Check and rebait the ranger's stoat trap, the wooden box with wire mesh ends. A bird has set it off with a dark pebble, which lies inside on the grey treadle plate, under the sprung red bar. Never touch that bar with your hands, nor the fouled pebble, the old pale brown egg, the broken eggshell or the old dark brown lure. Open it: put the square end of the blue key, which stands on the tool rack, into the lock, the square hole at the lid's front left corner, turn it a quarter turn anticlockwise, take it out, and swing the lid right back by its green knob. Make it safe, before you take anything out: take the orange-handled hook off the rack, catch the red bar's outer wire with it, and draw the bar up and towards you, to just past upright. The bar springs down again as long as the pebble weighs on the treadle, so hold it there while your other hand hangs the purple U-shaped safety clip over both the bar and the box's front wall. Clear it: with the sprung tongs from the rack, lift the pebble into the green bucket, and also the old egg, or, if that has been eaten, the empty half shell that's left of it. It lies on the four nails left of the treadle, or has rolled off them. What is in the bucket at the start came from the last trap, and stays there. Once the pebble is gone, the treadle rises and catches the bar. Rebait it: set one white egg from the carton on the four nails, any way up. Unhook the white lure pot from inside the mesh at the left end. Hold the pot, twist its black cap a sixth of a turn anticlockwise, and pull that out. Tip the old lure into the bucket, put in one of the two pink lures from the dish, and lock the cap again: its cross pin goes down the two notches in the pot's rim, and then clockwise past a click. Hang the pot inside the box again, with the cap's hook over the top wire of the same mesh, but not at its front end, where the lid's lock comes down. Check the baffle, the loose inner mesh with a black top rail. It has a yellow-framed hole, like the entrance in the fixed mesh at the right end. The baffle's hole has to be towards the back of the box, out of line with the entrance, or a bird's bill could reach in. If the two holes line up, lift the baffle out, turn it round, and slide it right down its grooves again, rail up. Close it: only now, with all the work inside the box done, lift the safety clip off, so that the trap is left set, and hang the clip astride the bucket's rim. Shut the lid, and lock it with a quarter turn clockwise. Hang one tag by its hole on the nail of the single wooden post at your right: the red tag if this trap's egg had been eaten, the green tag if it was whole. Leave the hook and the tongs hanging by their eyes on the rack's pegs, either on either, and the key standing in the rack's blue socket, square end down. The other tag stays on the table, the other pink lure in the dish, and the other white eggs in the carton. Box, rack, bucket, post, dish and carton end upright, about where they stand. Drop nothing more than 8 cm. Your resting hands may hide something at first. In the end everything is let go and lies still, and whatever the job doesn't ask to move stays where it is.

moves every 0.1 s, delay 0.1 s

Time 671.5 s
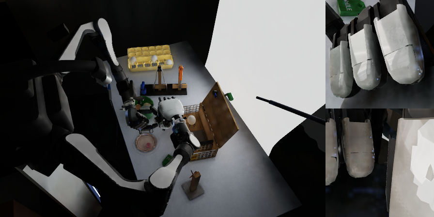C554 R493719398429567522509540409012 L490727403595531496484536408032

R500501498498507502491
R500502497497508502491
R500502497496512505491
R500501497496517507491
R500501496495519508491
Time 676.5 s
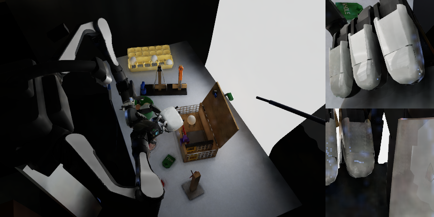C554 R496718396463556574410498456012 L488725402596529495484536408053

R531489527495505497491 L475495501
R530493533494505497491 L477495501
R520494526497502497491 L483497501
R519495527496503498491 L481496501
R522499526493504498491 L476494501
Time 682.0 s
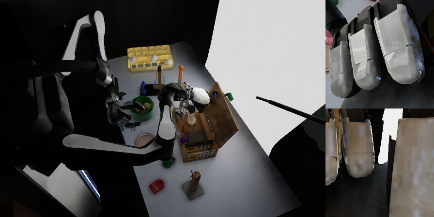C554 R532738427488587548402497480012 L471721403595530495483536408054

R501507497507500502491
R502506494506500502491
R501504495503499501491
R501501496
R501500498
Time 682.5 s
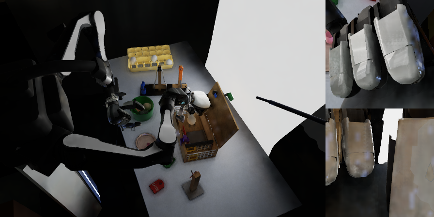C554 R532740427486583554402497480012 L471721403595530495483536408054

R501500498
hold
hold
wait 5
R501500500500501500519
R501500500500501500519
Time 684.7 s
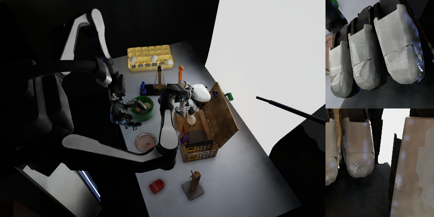C554 R530727427482579559405501469021 L473718401597514481476552418054

R498482460509485500506 L511495501512509487500
R498485455507485500506 L511495501511508487500
R501491465504491501505 L509496501507505491500
R500491465503492501506 L509497501507504492500
R496488465503489501506 L508497500508505490500
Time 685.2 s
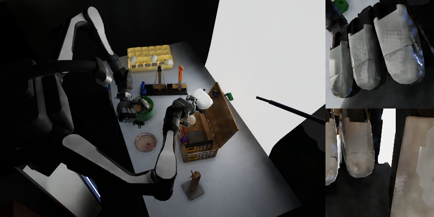C554 R527719414467571563415507448022 L476716400595499468478569432054

R494489467503489501505 L509497501507504491500
R498487464502490501506 L509497501507503492500
R497486462500489502506 L509496500508504491500
R496485463500489502506 L509496500508504490500
R498482463501490501506 L510496500508504490496
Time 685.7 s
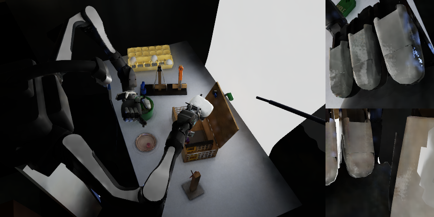C554 R523714400453568556427506431023 L478715399590488458484581443054

R497482462501489501506 L510496500508503490500
R497482462501488501505 L510496500508503490500
R497482462501489502506 L509496500508503490500
R497482462501489502506 L509496499508503490500
R497483463500489502506 L510496500507503490500
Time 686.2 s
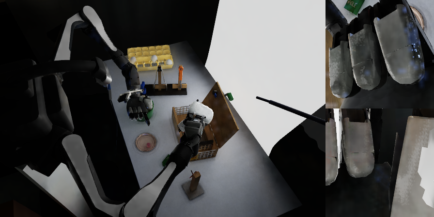C554 R519707384440566545444505417025 L481713399584480449495590456054

R496482463499489503506 L509496499507503490500
R495481464499489503506 L509497498508503490500
R495481466500489503506 L509496497508503489500
R495481466500489504506 L509495496507503489500
R495481465499489504506 L509495496507503489500
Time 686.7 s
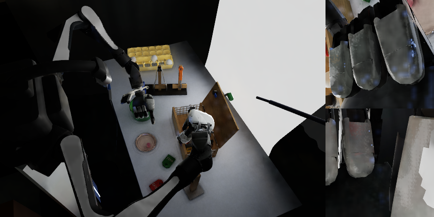C554 R516700367428563530462500408027 L485712398576473441509595469054

R495481467499489503506 L508496496507503489500
R494480468499489503506 L508496496506503489500
R493480468500489502506 L508497496506503489500
R493480469500489502505 L509497496506502490500
R496486482501493501505 L511497495508503487500
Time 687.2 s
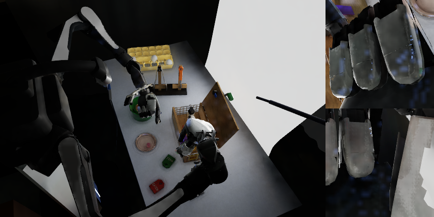C554 R512693351421560512480493402028 L488712397567468433525595480054

R500492495502497500505 L512496495509505484500
R501497501502500500505 L513496494509506483500
R500499501501500500505 L514496494508505484500
R499499501500499500505 L515497495508506483495
R500499501500499500505 L514498494507506483495
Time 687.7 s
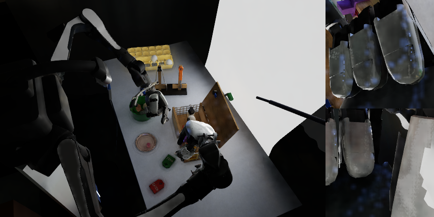C554 R511690347420560510484494402029 L493711395551464422548587492053

R500499501500500500505 L514499494507507482495
R500499501500500500505 L514500494507508483500
R499499501501499500505 L510499496504505490500
R499499501501499500505 L510499496503504491500
L509500496505505489500
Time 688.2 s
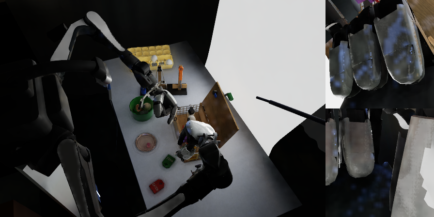C554 R511690347420560510484495401029 L498711393531464412568573494050

L510499496505504489500
L507498497502502494500
L506499498501502494500
L507500498503504492500
L509500497504504491500
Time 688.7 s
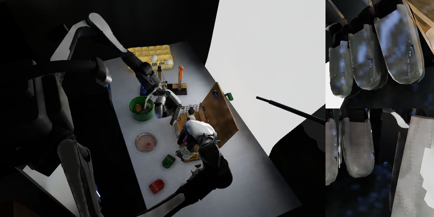C554 R512690347420560510484495401029 L501712392520466408578562494050

L508499497503503493500
L505498497501502496500
L503499498
L502499499
L502499500
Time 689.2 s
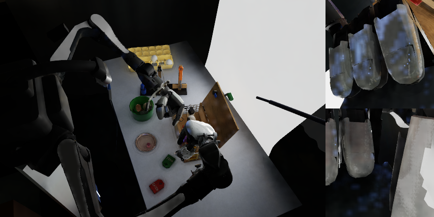C554 R512690347420560510484495401029 L502712392515468406581558493050

L502499500
L502499500
hold
hold
hold
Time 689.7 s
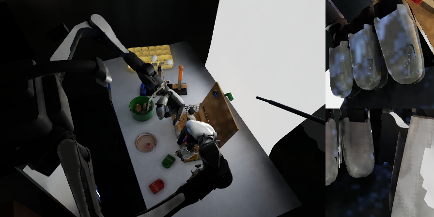C554 R511690347420560510484495401029 L502712392515468407581558493050

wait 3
L505500498504503493495
L509502496507506486495
L512502495509507483495
L512502494509507484500
L512502495509507484500
L511502494509507483500
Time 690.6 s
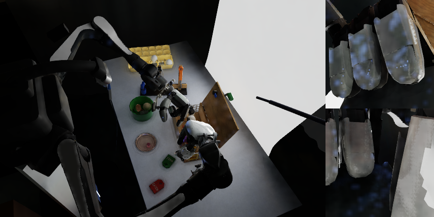C554 R511690347420560510484495401029 L507713390497481402593537490045

L511503494509507483500
L512503494509506484500
L512502494509505484500
L512501494509505484500
L512500493508505485495
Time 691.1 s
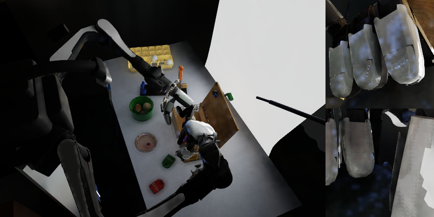C554 R511690347420560510484495401029 L512715389484500401598513484045

L512501493509505484495
L512502493509505484495
L512502493508505484500
L512504494509506483500
L512505494509507484500
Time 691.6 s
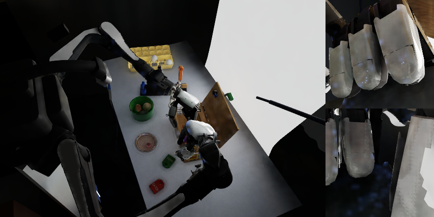C554 R511690347420560510484495401029 L518716386479522405596489476041

L512505494509508484500
L511505494509508485500
L511504494509509485495
L511503494509510486495
L512503494509510486495
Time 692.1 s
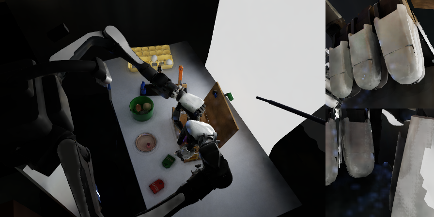C554 R511690347420560510484495401029 L524718384475544414586469459039

L512503494509510486500
L511503494510511487500
L511503494510511487500
L512502494511511488500
L511503494511512489500
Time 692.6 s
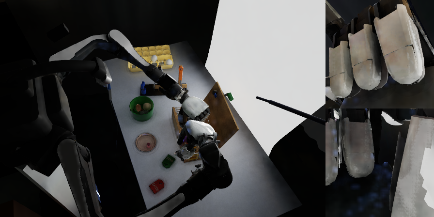C554 R511690347420560510484495401029 L530720382473567430566460436036

L511503494512512489495
L510503494512511489495
L510503494513511490495
L509504493513512491500
L510506494514512491500
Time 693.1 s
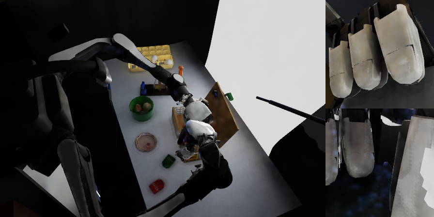C554 R511690347420560510484495401029 L535722381477585453544466417032

L509507494514511492500
L507511495515511494500
L505513495515511495500
L503509495509507497500
L500508496504503499500
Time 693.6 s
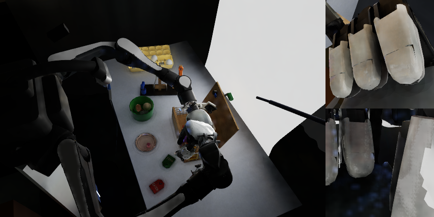C554 R511690347420560510484495401029 L538726379481595477526482405032

L499508498503502500500
L499510500503502500500
L499510500503502501500
L498510500503501501500
L499509500503501500500
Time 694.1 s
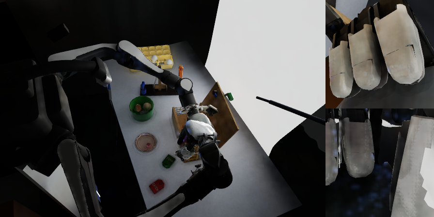C554 R511690347420560510484495401029 L539729379482597482522486403032

L498510499502501500500
L498508500
L498506501
L499503501
L499502501
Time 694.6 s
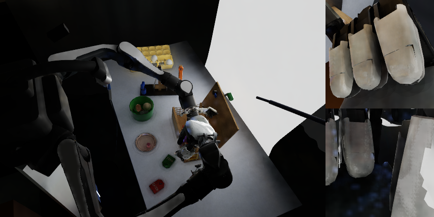C554 R511690347420560510484495401029 L538732378482597484521488403032

L499502501
L499502501
L499502501
L499502501
L499502501
L499502501
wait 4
L500503500
L500506499
L500507500
L500506499501501500500
L500506499
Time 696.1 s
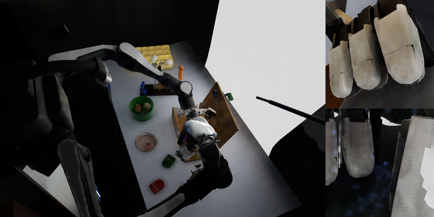C554 R511690347420560510484495401029 L538734379481597485521489403032

L500505499
L500507499
L500507499
L500506499
L500506499
